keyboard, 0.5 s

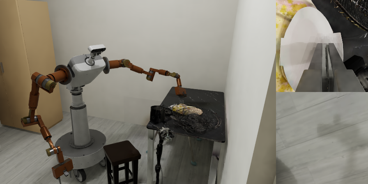R -597 1260 1359, 9 99 -8, -64 0 -77, 84. L 451 814 1933, 12 77 -62, -63 -43 -65, 0. Base. Camera 920, 0 34 94, 100 0 0

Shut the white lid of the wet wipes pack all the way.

L> a4 f10 s5
